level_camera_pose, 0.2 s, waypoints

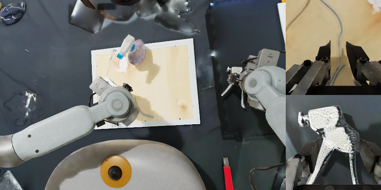R 226 810 116, 5 98 20, 97 0 -25, 53. L -225 788 72, -22 96 19, 66 0 75, 22. Camera 848, -18 98 8, 98 18 0
R557702279505598520597500475053 L444697268478596519566500575022

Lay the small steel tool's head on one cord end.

R550696279505598521597501475012 L444684271482595526578498562063
